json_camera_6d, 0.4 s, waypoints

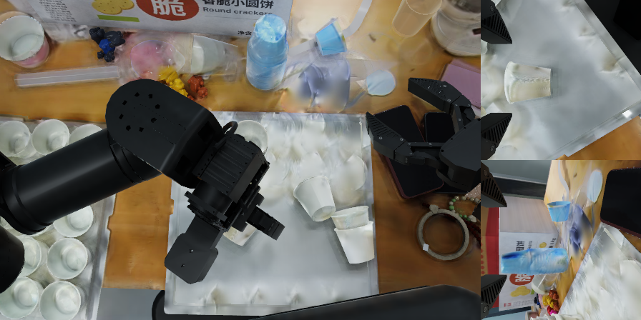R 225 -91 661, -57 -58 58, -78 61 -15, 84. L 9 84 708, 18 23 96, -82 -50 28, 86. Camera 798, 0 -24 -97
{"right": {"position": [0.225, -0.091, 0.661], "rotation": [0.266, 0.540, 0.798, -0.781, 0.607, -0.151], "gripper": 0.084}, "left": {"position": [0.009, 0.084, 0.708], "rotation": [-0.546, 0.832, -0.100, -0.818, -0.503, 0.279], "gripper": 0.086}}

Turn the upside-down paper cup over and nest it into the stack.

{"right": {"position": [0.225, -0.091, 0.660], "rotation": [0.265, 0.545, 0.795, -0.787, 0.599, -0.149], "gripper": 0.084}, "left": {"position": [0.009, 0.069, 0.708], "rotation": [-0.559, 0.796, -0.233, -0.821, -0.490, 0.294], "gripper": 0.086}}
